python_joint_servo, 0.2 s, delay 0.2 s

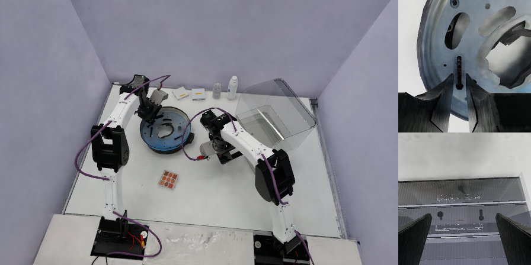R joints 39 124 107 -75 18 -78, 373 -124 98, 16 -27 -95, 90 44 3, 86. L joints -3 131 117 -59 11 29, 488 274 70, 28 -19 -94, -55 -84 1, 15. Camera -83 4 943, 52 4 -86, 8 -100 1
right.servo_j([0.677, 2.171, 1.876, -1.308, 0.309, -1.360])
right.gripper.move(0.086)
left.servo_j([-0.046, 2.281, 2.038, -1.024, 0.194, 0.514])
left.gripper.move(0.015)

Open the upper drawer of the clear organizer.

right.servo_j([0.673, 2.155, 1.857, -1.332, 0.332, -1.378])
left.servo_j([-0.037, 1.917, 1.754, -0.830, 0.191, 0.480])
